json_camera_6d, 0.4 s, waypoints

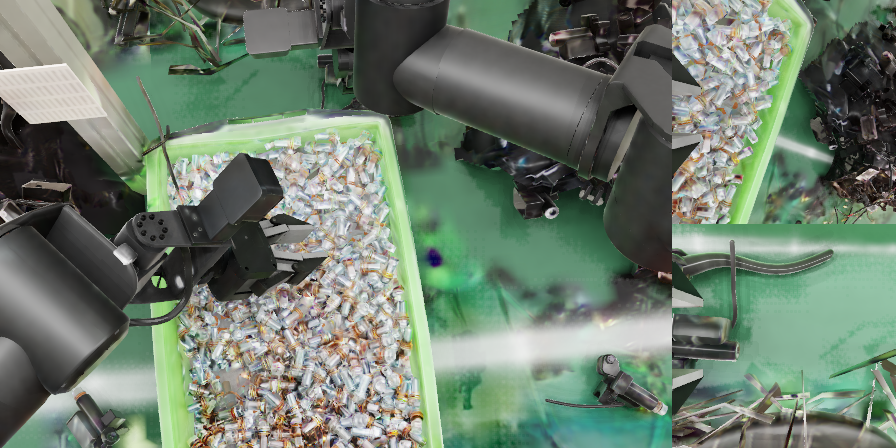R 13 -209 882, -11 2 99, -11 -99 1, 48. L -34 26 745, 69 -2 72, 43 82 -38, 30. Camera 860, 0 -26 -97
{"right": {"position": [0.013, -0.209, 0.882], "rotation": [-0.988, 0.105, -0.110, -0.107, -0.994, 0.013], "gripper": 0.048}, "left": {"position": [-0.034, 0.026, 0.745], "rotation": [0.585, -0.573, -0.574, 0.428, 0.820, -0.381], "gripper": 0.030}}

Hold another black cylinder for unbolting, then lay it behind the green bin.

{"right": {"position": [0.087, -0.181, 0.804], "rotation": [-0.940, -0.173, -0.293, 0.171, -0.985, 0.032], "gripper": 0.048}, "left": {"position": [-0.034, 0.026, 0.732], "rotation": [0.462, -0.458, -0.759, 0.386, 0.875, -0.292], "gripper": 0.030}}
